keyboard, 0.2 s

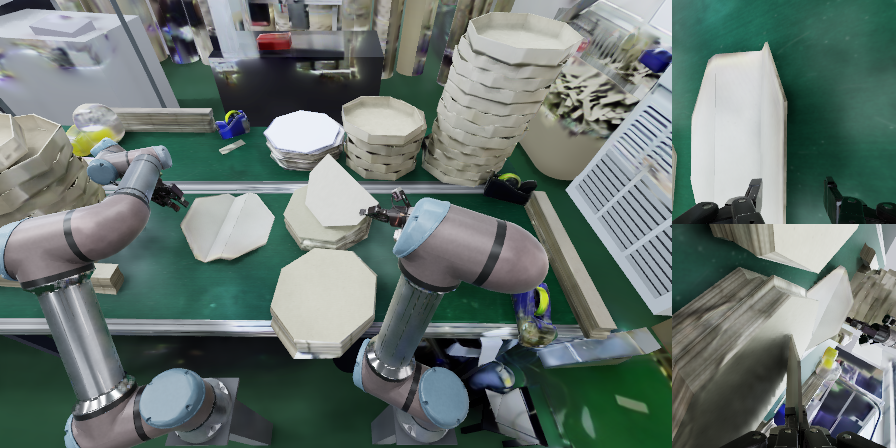R 109 798 710, -84 33 42, -48 -82 -31, 3. L -601 849 781, 53 85 -6, -84 53 10, 52. Camera 970, 1 77 63, 100 -1 0

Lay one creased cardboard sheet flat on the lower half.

R> f1 z15
